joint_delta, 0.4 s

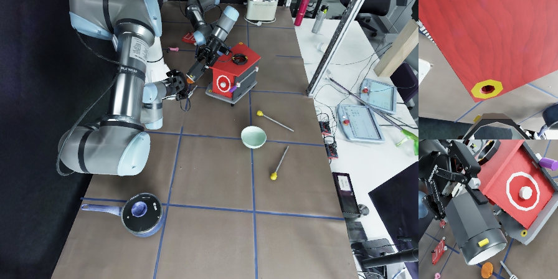R joints -2 -112 122 2 68 64, 216 -239 237, 34 80 -50, 40 -60 -69, 87. L joints -30 -146 -83 -124 -148 -131, 289 -146 264, -48 -56 -68, 63 -76 18, 66. Camera 404 -1125 1024, -3 57 -82, 100 7 1

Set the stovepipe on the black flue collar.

R336524463553241557500 L494497466549519544460
